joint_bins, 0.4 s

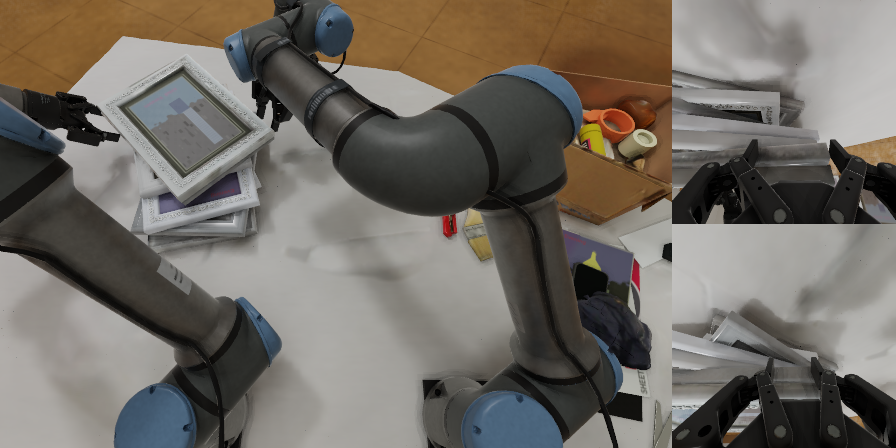R joints -56 -138 -55 -84 119 76, 640 180 127, -36 34 -87, -70 -71 1, 50. L joints -38 -126 -80 -81 51 -66, 631 565 117, 36 -57 -74, 84 54 -1, 88. Camera 79 -5 754, 42 1 -91, 2 -100 0

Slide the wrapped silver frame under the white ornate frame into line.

130 141 103 148 130 144 146 126 123 138 116 131 140 254
